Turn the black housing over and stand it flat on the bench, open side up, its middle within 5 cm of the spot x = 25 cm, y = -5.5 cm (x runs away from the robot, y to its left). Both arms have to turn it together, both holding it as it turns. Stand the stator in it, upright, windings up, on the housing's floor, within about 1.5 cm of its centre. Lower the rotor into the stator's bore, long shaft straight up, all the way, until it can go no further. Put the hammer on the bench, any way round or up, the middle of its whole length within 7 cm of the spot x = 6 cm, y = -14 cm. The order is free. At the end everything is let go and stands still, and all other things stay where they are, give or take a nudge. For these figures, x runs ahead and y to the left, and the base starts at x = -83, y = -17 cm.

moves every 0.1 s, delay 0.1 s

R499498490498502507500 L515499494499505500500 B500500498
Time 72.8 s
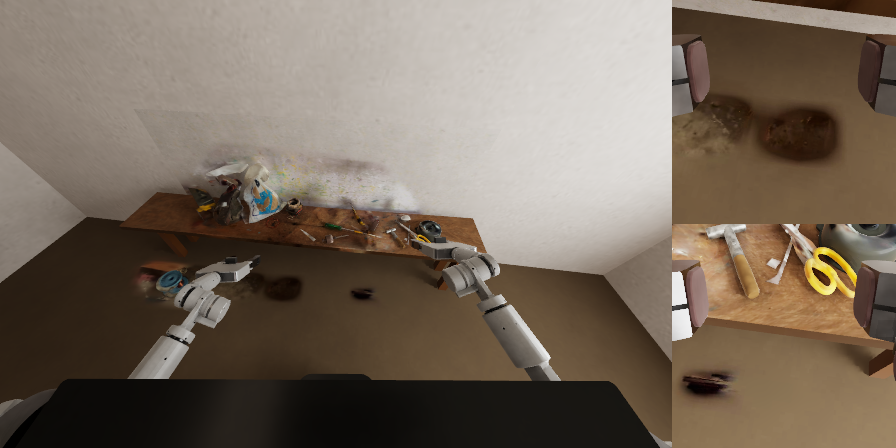C547 R609707415502568573600499498101e617648254 L393724403498567574600502501102e389651239 E500547

R492497481496504514500 L527501487497509500500
R492494472494507520500e525498490 L541501481496514500500
R491493464493508524500e534496486 L551501476496518500500
R495492461492508525500 L555500474495519500500
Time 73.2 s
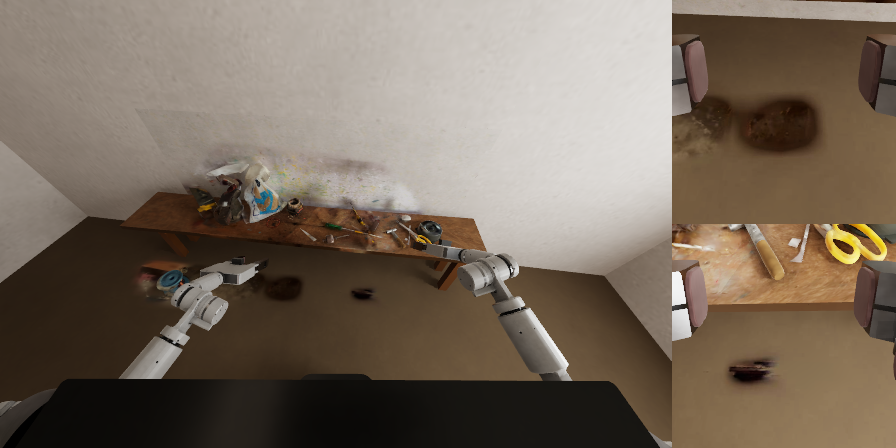C547 R607705406491572569597522489101e622648251 L407722398509569571599502485102e383650239 E500547

R493493459492509527500 L557500474495519500500
R493492460492509527500e519498476 L557499475496520500500
R493494459491509527500e519497475 L557498475496520500500
R495494459490509525500 L555497475496519500500
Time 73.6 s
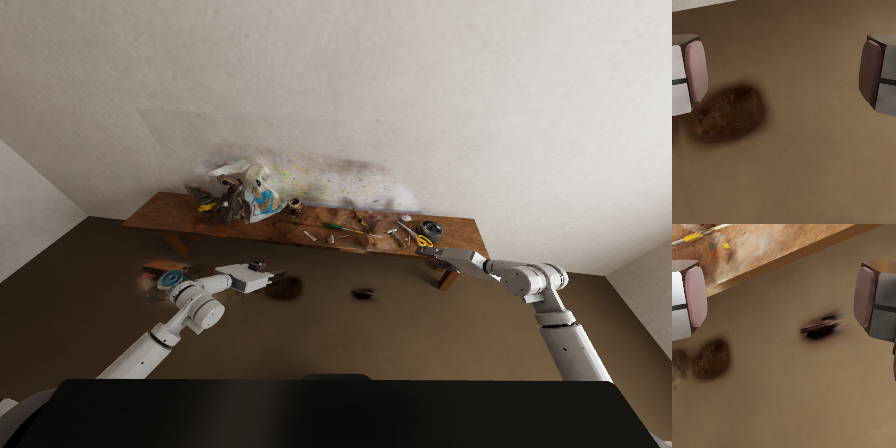C547 R605703388471572563578555472101e631647241 L433723387529574560590500456102e370647243 E500547

R492494459489509525500 L556496475497519499500
R491494460488508524500 L556494474498519498500e480487527
R492494461486508524500 L554493473499519497500e481487527
R491494462484508523500 L553492473500518496500
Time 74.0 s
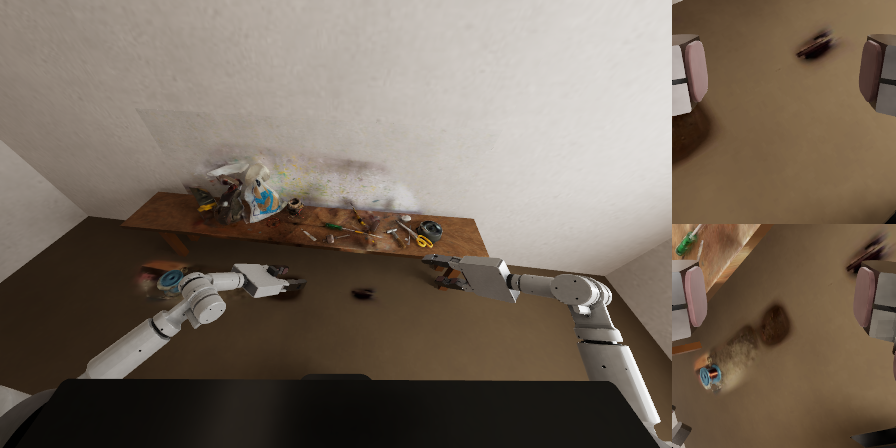C547 R603700371453569556549573451101e635646233 L458720375547575547573496432102e363643254 E500547

R491494462484507521500 L553491472500518496500
R491494462483507520500 L552489471501518495500
R491495462481506520500 L551487472501517494500
R490495463479505520500 L551487471502517492500
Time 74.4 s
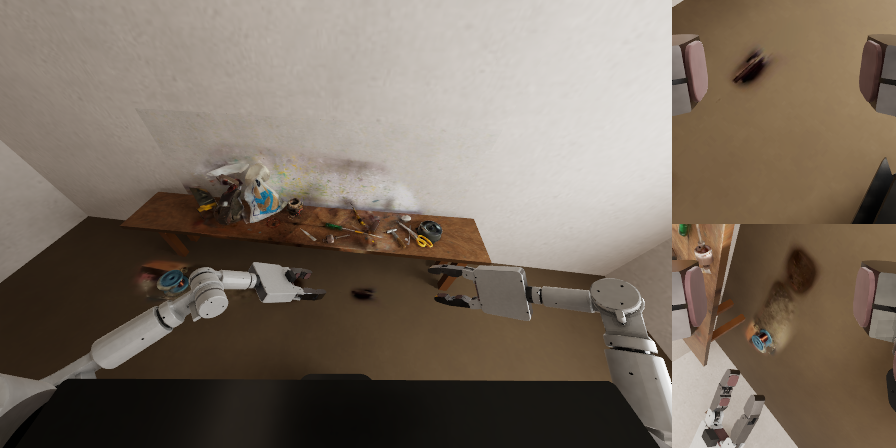C547 R600699354438564545519567428101e638645231 L483714363564570532551493414102e360639264 E500547

R490495463478505519500 L551485471503517491500
R490494464478504518500 L549485470503516492500
R490494464477503518500 L550484470503516491500
R490494464477503518500 L551484470503516490500
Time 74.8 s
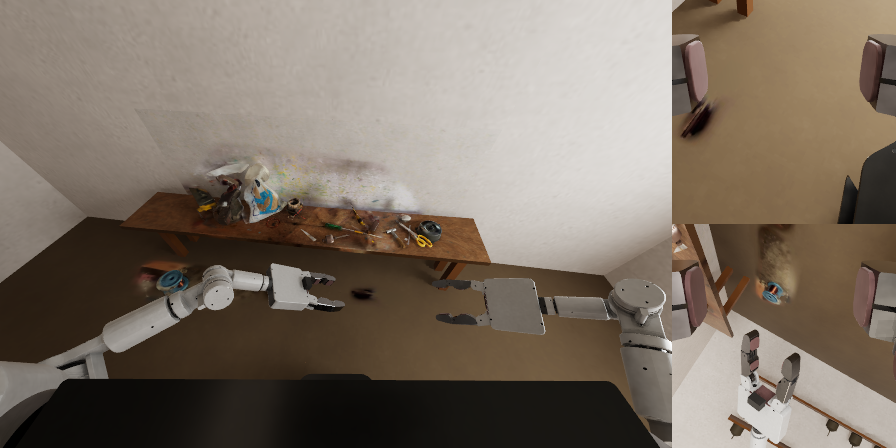C547 R597698337423557529496541409101e643643233 L505707349579560517525493404102e361636273 E500547

R490495464477503518500 L551483472503516490500
R490496469481503516500 L552482471503516491500
R491495475484502513500 L552482472503516491500e545508515
R493496484490501509500 L545485476502514492500e545508510
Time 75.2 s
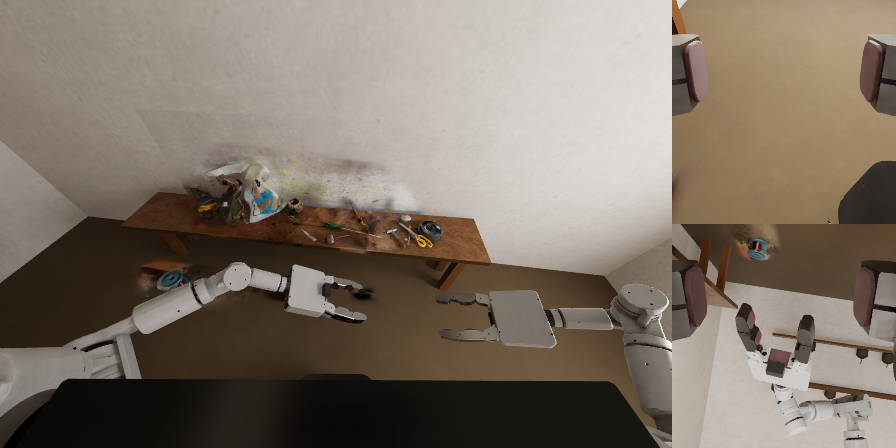C547 R594697322412545517485508402101e647642235 L527700335588547498499498400102e371635282 E500547

R495497492495500505500 L538486481501510493500
R495498497498500503500 L523491489501506495500
R496497500 L512496494499503498500
R495497500 L504500499
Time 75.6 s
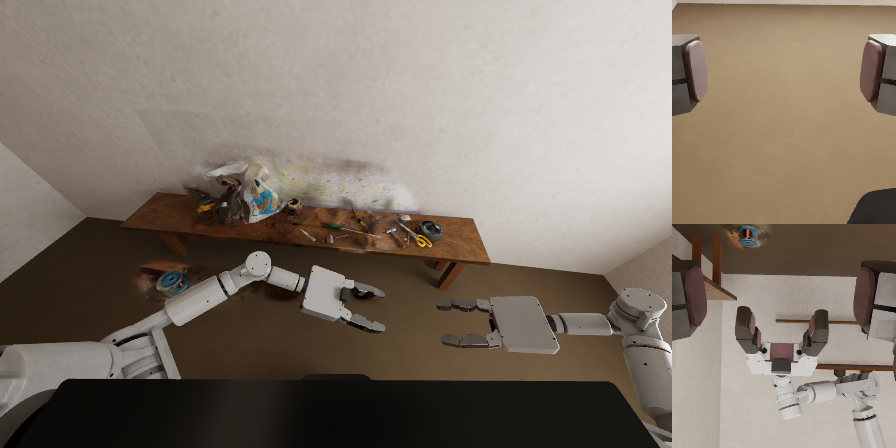C547 R594696319410541515483499401101e647642235 L542695327591539486484501401102e385637285 E500547

R495498500
R496498500 L498502501
R496497500 L498502500
R496497501 L498502500
R495498501 L498502500
R495498500 L499502501
R496497500
R496497500
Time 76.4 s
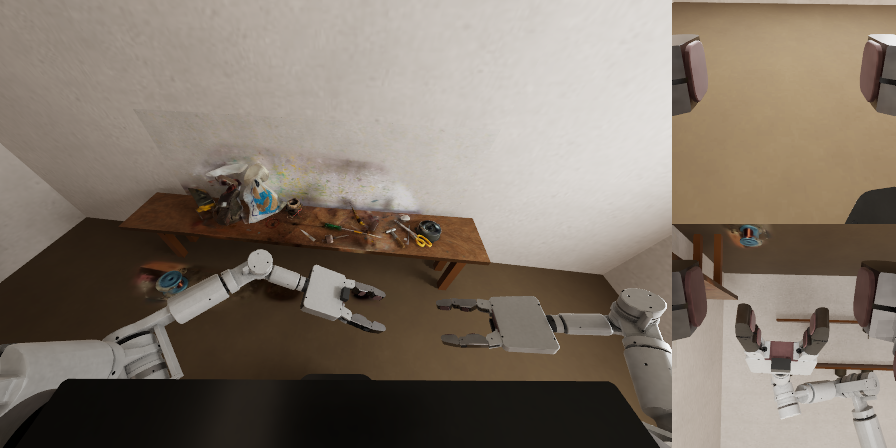C547 R594696319410540516483499402101e648642236 L542695327591540485484501401102e386637286 E500547

R496498501
R496498501
R495498500
R495497500
R496497500
R496498500 B504497500
R496498501 B508495500
R496498501 B512492500
R497498500 B516491500
R497498500 B517490501
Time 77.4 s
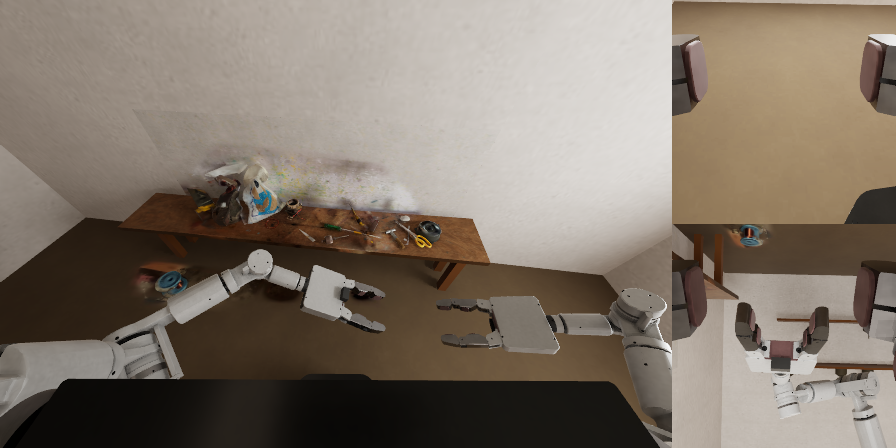C547 R594696319410540516483499402101e647642235 L542696327591540485484501401102e386637286 E500547

R497498500 B517490501
R497499500 B517489501
R498499501 B517489501
R498498500 B517489501
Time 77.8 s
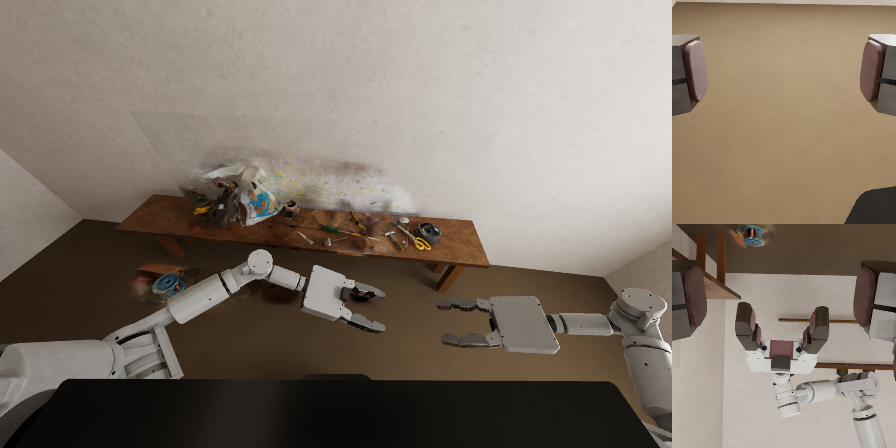C547 R592695319410540515483499401101e646640236 L540694327591540486484501401102e384635285 E500547

R497498500 B517489501
R497499500 B517490500
R497499501 B517490500
R497498501 B517490501
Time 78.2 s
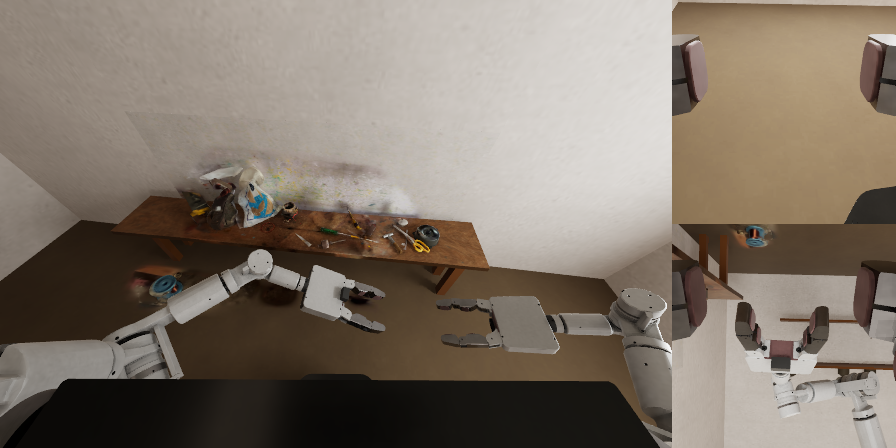C546 R590694320410540515483499401101e644639236 L538693328591540485484501401102e383635286 E500547

R498498500 B516489501
R498498500 B516489501
R497499500 B516489501
R497499500 B517490501
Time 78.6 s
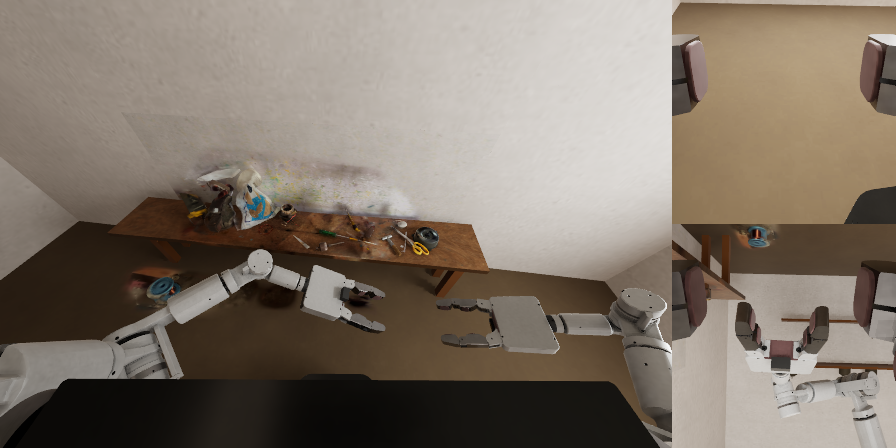C546 R590695319410540516483499402101e643640235 L538694327591540485484501401102e382635286 E500547

R498498500 B517490501
R498498501 B517490501
R497499501 B517489501
R497499500 B517489501
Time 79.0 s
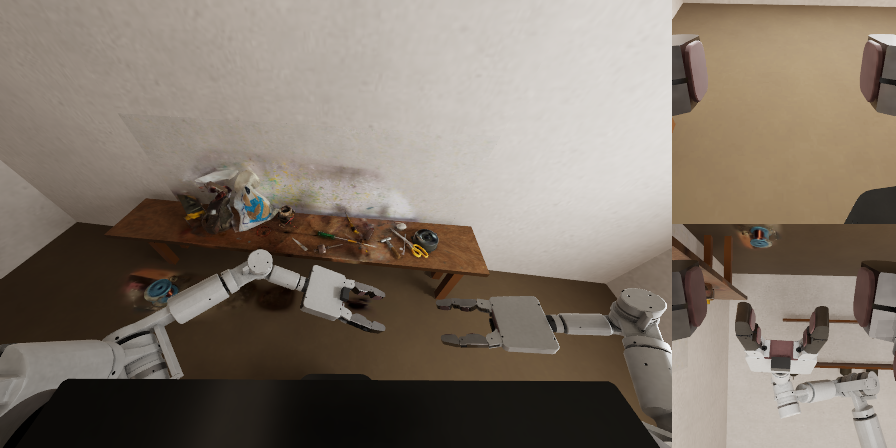C547 R592694320410540515483499401101e647639237 L540694328591540486484501401102e385635286 E500547

R497498500 B517489501
R497498500 B517489501
B517490501
B517490501
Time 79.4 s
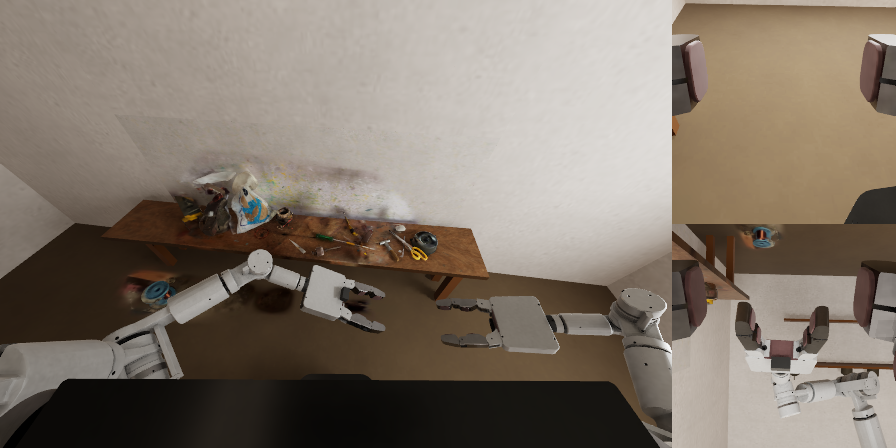C546 R588691323410540515484499401101e643637240 L536691331591540486485501401102e381632288 E500547

B517490501
B517489501
B517489501
B516489501
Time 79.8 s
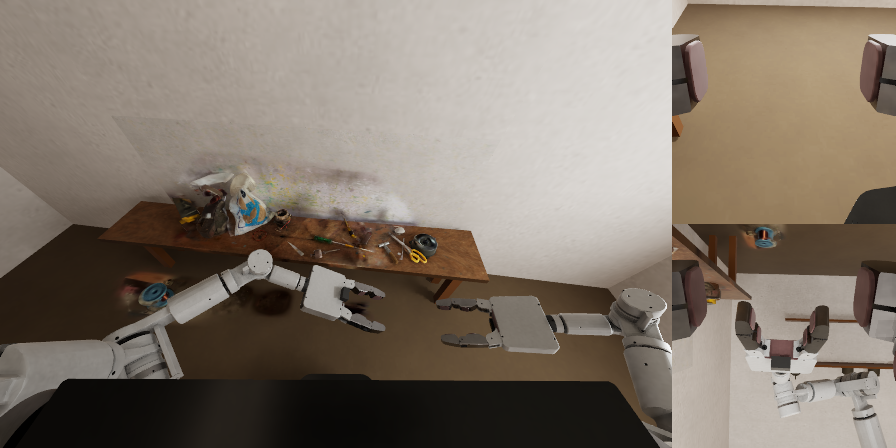C546 R590697324409540514484499401101e645643241 L538697331591540487485501401102e383638287 E500547

B516490501
B516490501
B517490501
B517489501
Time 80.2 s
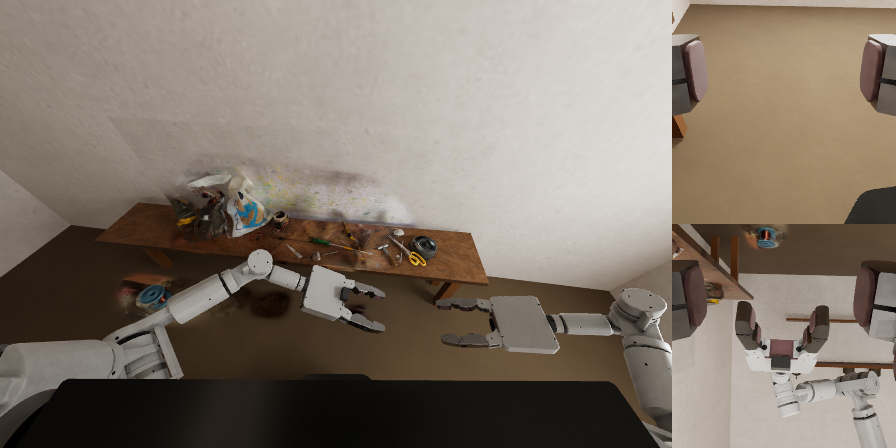C547 R593694321410540515483499401101e647639237 L541693329591540485484501401102e385635287 E500547

B517489501
B517489501
B517489501
B517490501
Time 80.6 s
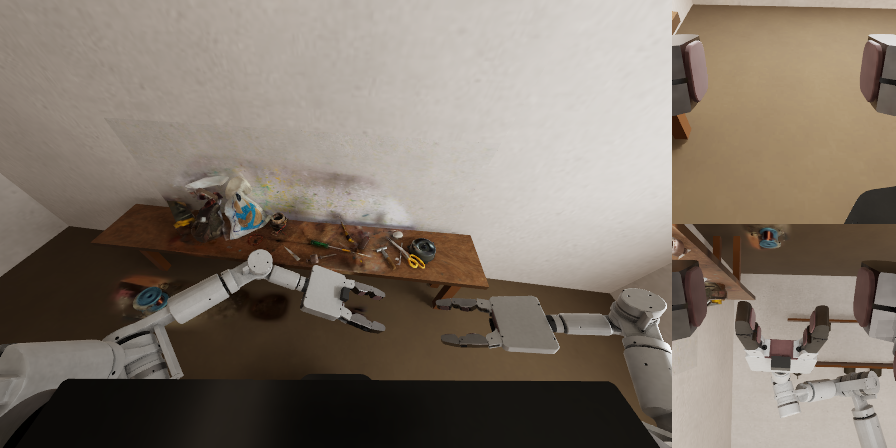C546 R593696321409540514485499401101e648641239 L540695328591540487486501401102e386636283 E500547

B517490501
B517490501
B517490501
B517489501
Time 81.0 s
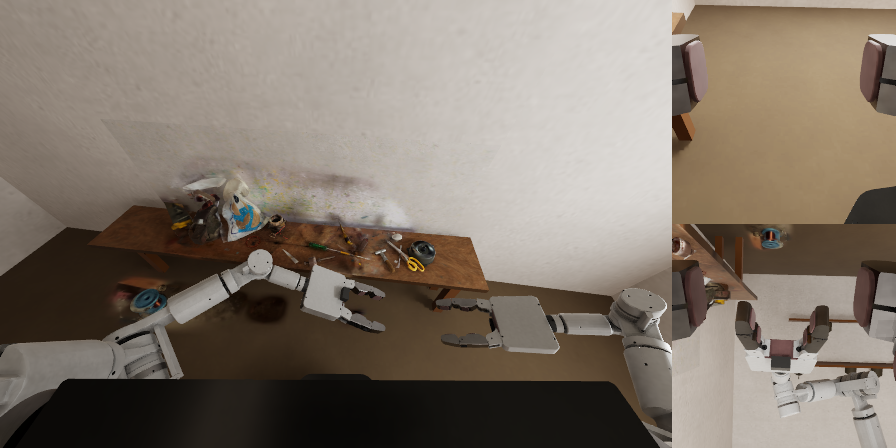C547 R590695320410540515483499401101e644640236 L538694328591540486484501401102e383636286 E500547

B517489501
B516489501
B516489501
B516490501
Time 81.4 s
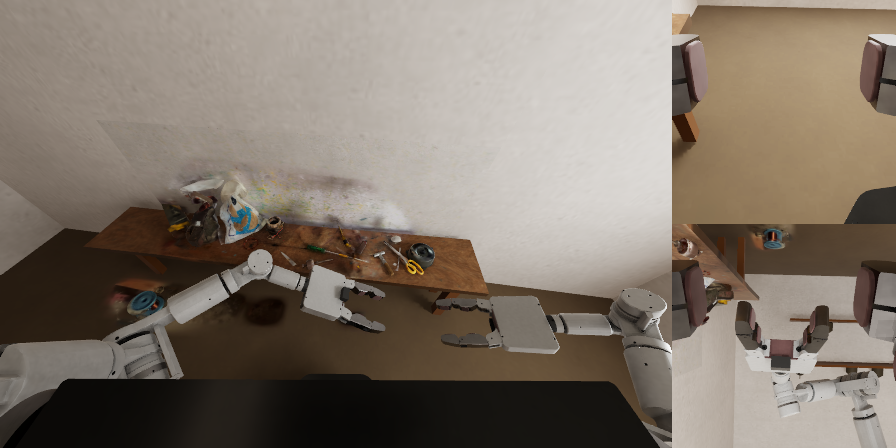C546 R590694319410540516482499402101e643640235 L538694327591540485483501401102e382635287 E500547

B517490501
B517490501
B517490501
B517489501
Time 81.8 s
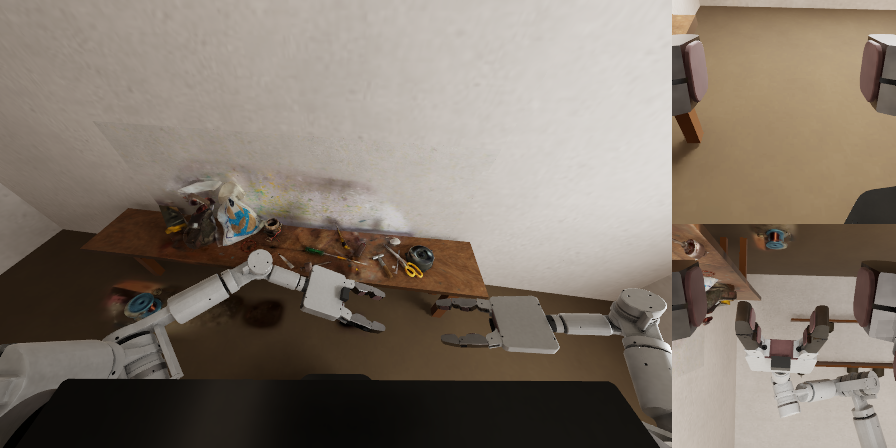C546 R592694319410540515483499401101e646639236 L540694327591540485484501401102e384635286 E500547

B517489501
B517489501
B517489501
B517490501
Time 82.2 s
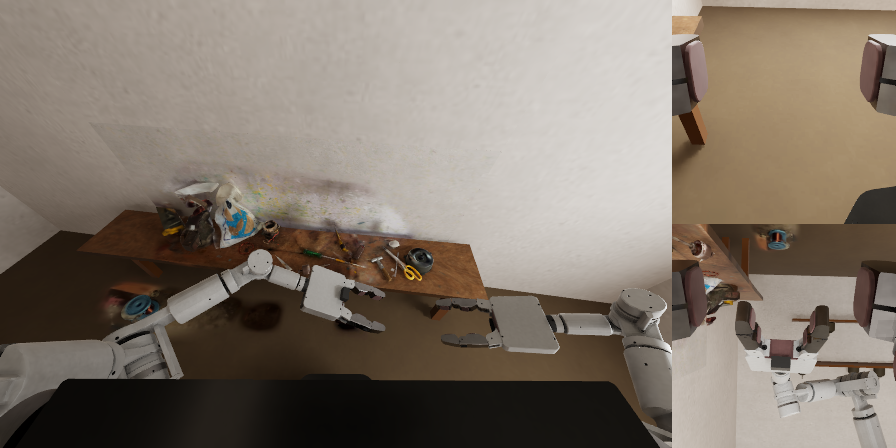C547 R594694317410540515483499401101e648640234 L542694325591540486484501401102e386635283 E500547

B517490501
B517490501
B516489501
B516489501
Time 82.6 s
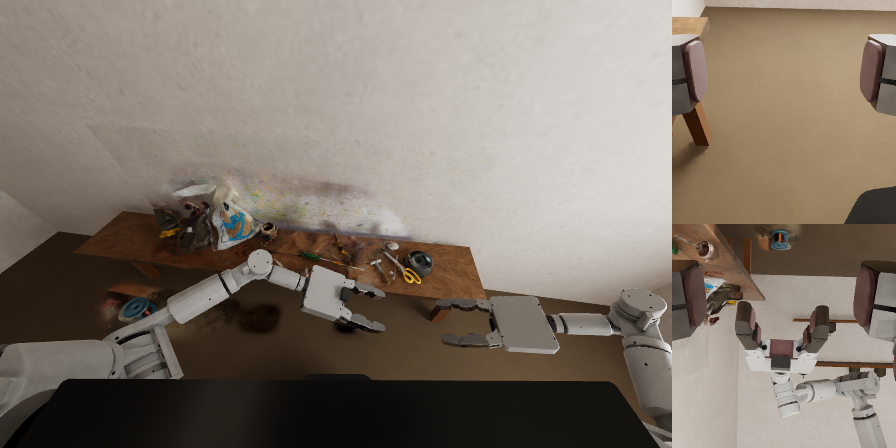C547 R592696318410540515483499401101e646642234 L540696325591540486484501401102e384637283 E500547

B516489501
B517490501
B517490501
B517490501
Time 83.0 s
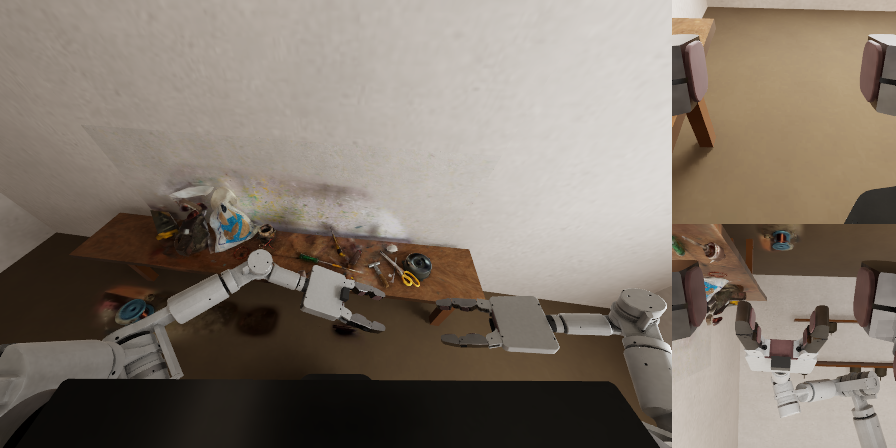C547 R593694319410540515484499401101e647640236 L541694327591540486485501401102e385635284 E500547

B517489501
B517489501
B517489501
B517489501
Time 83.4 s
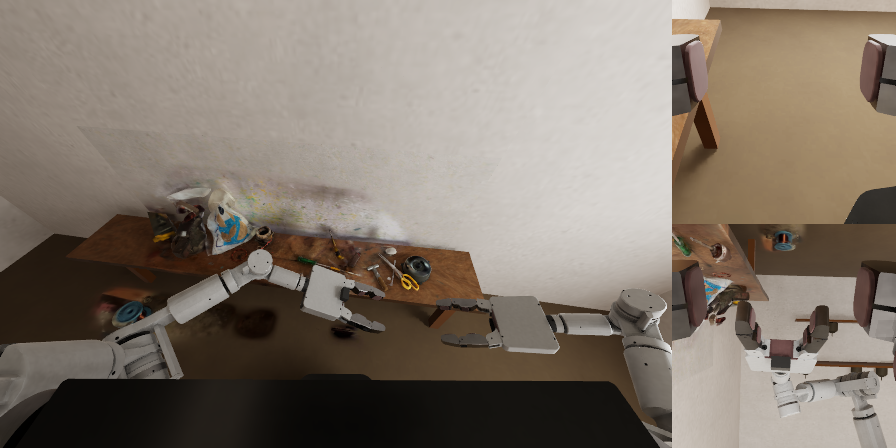C546 R591694319410540516483499402101e645640235 L539694327591540485484501401102e383635286 E500547

B517490501
B517490501
B517490501
B517489501
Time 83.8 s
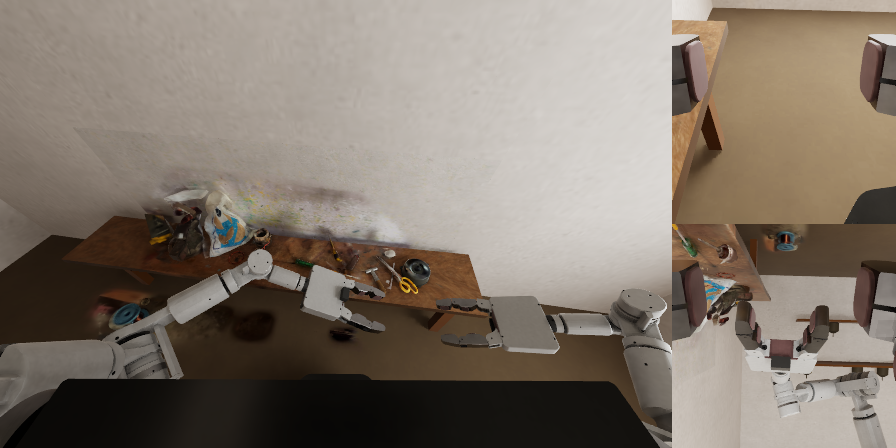C547 R594695320410540516483499402101e648641236 L542695328591540485484501401102e386636287 E500547

B516489501
B516489501
B516490501
B517490501
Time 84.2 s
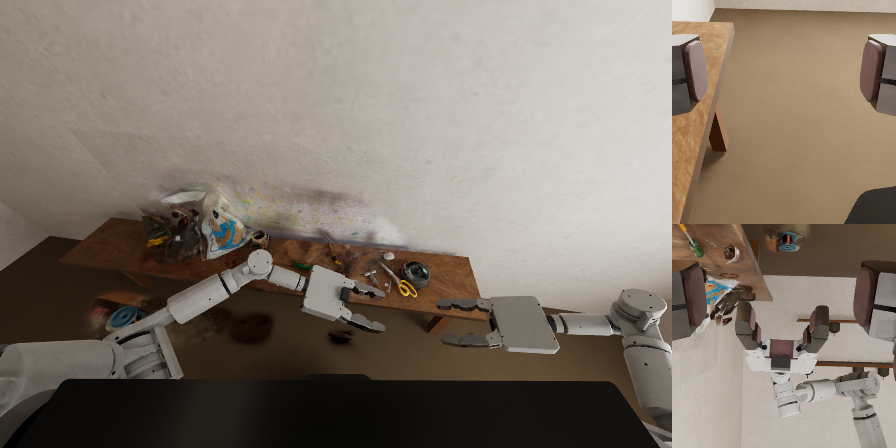C547 R591693317410540516482499402101e645639234 L539693326591540485483501401102e383634285 E500547

B517490501
B517489501
B517489502
B517489501
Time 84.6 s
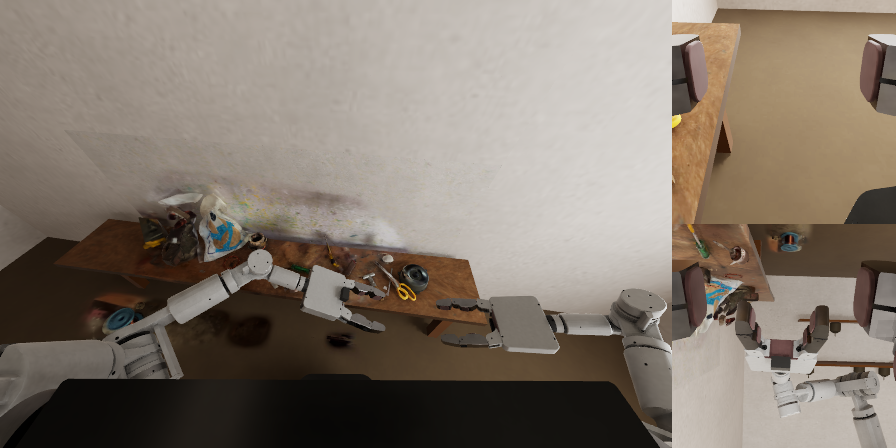C546 R590695318410540516482499402101e644641234 L538695326591540485483501401102e383636286 E500547

B517489501
B517490501
B517490501
B517490501
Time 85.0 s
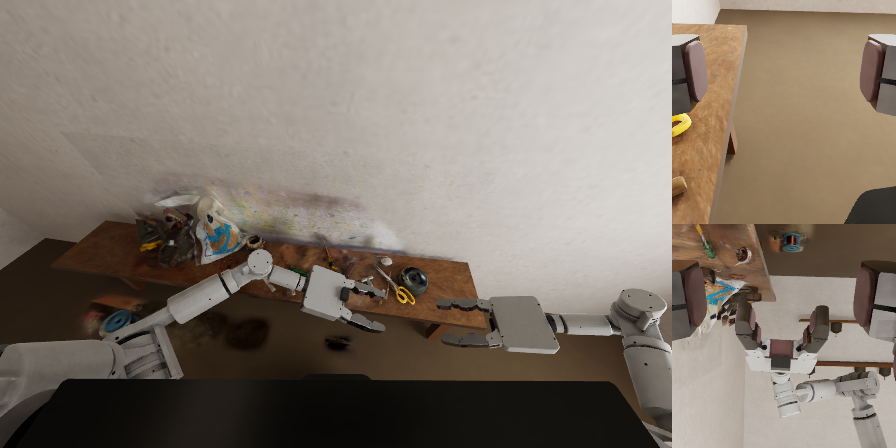C547 R592697318410540515483499401101e646642234 L540697326591540486484501401102e384638283 E500547

B517490501
B517489501
B517489501
B516489501
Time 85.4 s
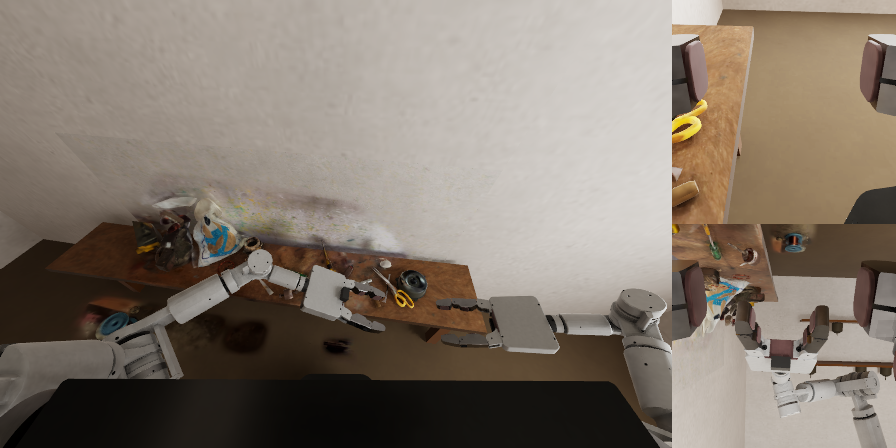C547 R596698316410540515483499401101e650643232 L544697323591540486484501401102e389639281 E500547

B516489501
B516490501
B517490501
B517490501
